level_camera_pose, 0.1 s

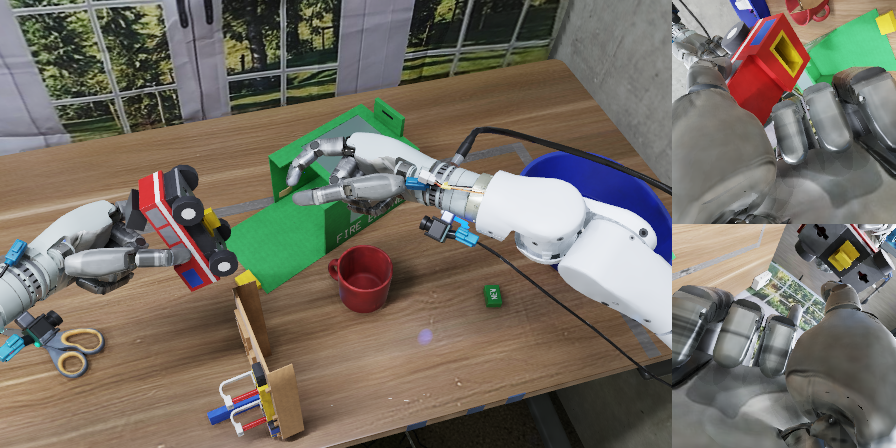R -45 526 458, -89 32 -34, 26 -25 -93, 28, tips -58 -142 233, -53 -179 234, -23 -143 136, -2 -144 133, 17 -151 126. L -175 545 390, 91 42 -1, -19 44 88, 46, tips -80 138 220, -88 205 222, -45 148 126, -24 150 123, -4 157 116. Camera 852, 0 79 61, 100 0 0
R489631364411532466526475407028t500500500i500500500m500500500r500500500l500500500 L456636347591542499481544588046t500500500i500500500m500500500r500500500l500500500

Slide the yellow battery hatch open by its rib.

R484630362410529466527477407030 L456636347591542499481544588005
